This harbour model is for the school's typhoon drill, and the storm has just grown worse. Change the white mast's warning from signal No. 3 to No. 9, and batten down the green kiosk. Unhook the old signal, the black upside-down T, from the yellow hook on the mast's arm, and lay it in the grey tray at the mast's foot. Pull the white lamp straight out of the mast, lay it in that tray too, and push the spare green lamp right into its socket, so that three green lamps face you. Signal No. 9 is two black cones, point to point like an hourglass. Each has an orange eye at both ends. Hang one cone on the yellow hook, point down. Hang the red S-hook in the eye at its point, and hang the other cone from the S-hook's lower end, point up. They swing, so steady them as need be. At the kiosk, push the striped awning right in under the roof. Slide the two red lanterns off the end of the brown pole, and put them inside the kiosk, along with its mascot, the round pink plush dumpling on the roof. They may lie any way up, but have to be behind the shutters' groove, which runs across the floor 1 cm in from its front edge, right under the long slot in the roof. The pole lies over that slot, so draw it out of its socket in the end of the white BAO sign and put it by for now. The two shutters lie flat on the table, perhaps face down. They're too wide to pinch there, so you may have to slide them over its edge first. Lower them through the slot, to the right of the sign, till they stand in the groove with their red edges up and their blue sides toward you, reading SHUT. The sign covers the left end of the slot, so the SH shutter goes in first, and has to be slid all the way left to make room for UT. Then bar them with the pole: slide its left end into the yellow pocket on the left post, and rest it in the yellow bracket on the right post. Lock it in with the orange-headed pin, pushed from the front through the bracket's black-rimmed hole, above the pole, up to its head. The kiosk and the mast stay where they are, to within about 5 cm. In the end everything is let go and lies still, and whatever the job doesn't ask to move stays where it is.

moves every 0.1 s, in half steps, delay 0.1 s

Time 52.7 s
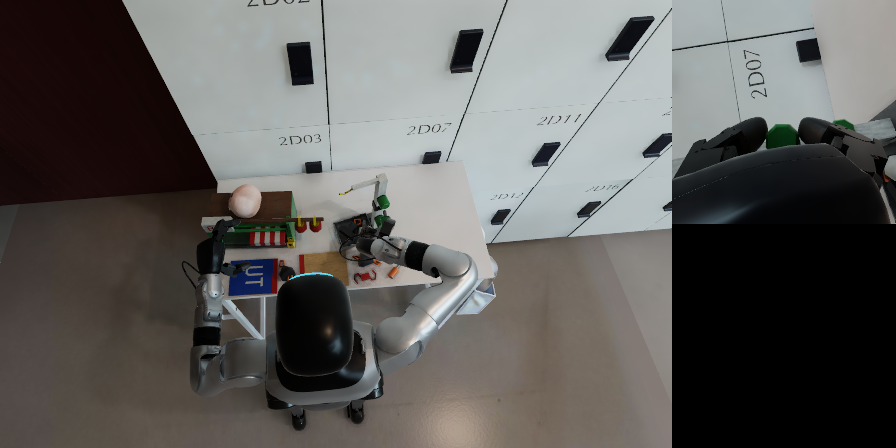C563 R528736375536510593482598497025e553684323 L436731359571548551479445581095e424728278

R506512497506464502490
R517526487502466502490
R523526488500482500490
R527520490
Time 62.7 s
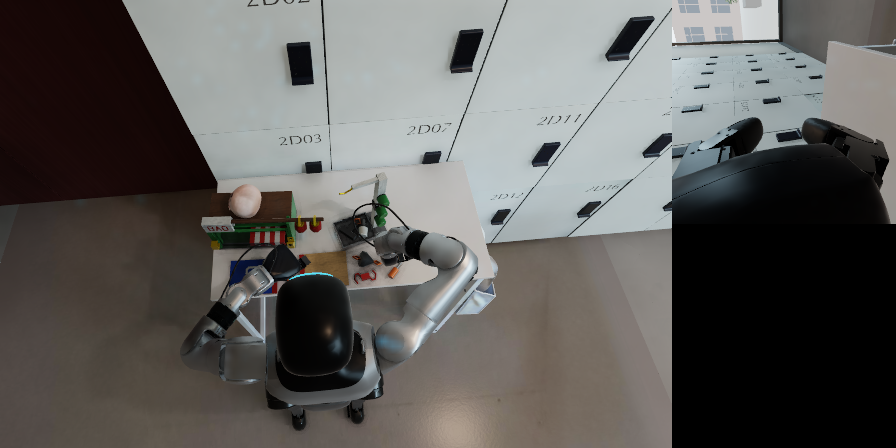C563 R547733355596524517476597499032e550675323 L462758347492599515588500547056e420722292

R500502500498500500505
R500500498498500500505 L500512502
R500500500500500500505 L500522502
R500502498500500502505 L498526502
R498500500500500502505 L498516500
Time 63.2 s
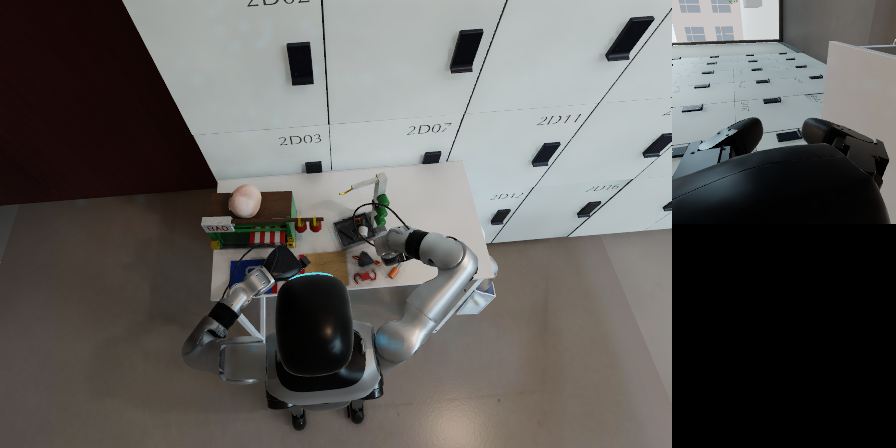C563 R547733355596524517476597499032e550675324 L462761347492599515588500547056e421723292

R498500500500500500505 L498514500
R500500500500500500505 L500514500
R500500500500500500505 L500518502
R500500500500500500505 L500518502
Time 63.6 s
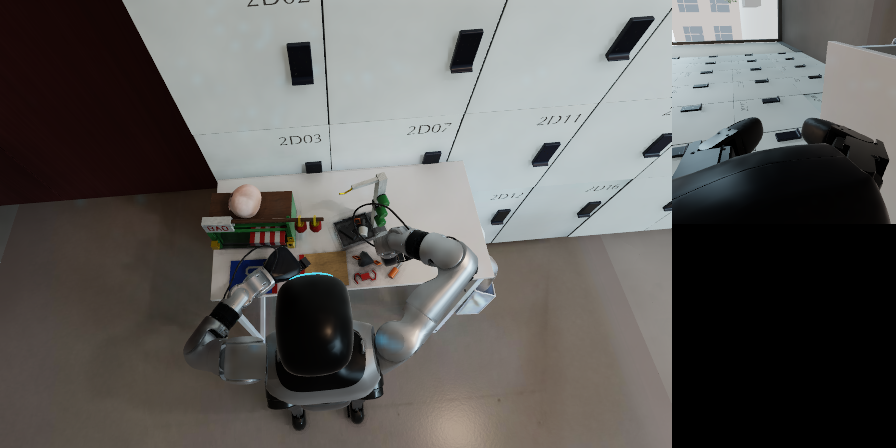C563 R547734355595524517476597499032e550675323 L461764348492598515588500547056e422724292

R500500500500500500505 L498518502
R500500500500500500505 L498512500
R500500500500500500505 L500506500500500500460
R500500500500500500505 L502500498500500498460
